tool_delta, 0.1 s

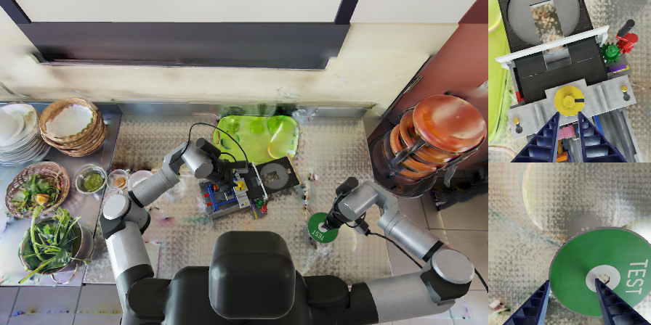R 343 1069 243, 1 100 -2, -60 -1 -80, 52. L -14 1047 387, 50 87 4, 8 0 -100, 22. Camera 1171, 2 91 41, 100 -2 0

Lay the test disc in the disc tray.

R437481490501498515459 L500500500500500500499
